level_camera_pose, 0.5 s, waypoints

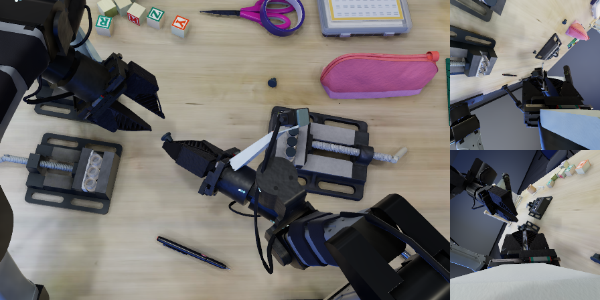R -35 728 269, -83 13 53, 40 81 43, 10. L -70 696 303, 69 71 -13, 68 -57 45, 31. Camera 859, 7 94 34, 100 -7 0
R491682317417513553540581543010 L482674326569571487568443545031

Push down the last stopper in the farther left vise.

R491674318416503555536578551000 L484672325572569488566439545032
